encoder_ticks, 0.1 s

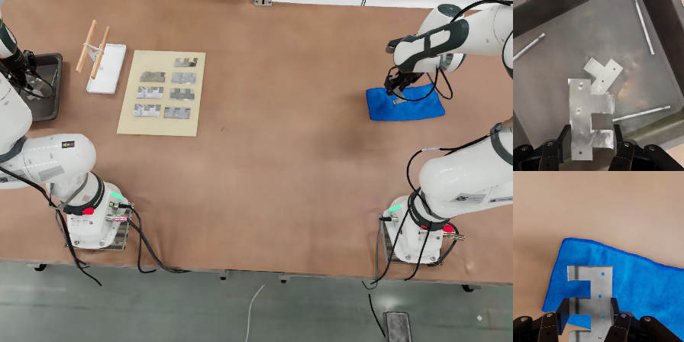R joints 0 6 3 -145 1 151 -19, 460 -505 86, -1 0 -100, 36 -93 -1, 51. L joints 14 17 20 -132 -5 152 -38, 430 848 79, 1 7 -100, 97 -22 -1, 51. Camera -285 1 1067, 37 0 -93, 4 -100 2
2044,2116,2081,403,2055,3765,1828,51,2211,2239,2279,543,1991,3775,1611,51

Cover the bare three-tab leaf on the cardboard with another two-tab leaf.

2043,2110,2081,400,2059,3762,1826,32,2201,2225,2289,534,2010,3766,1595,32
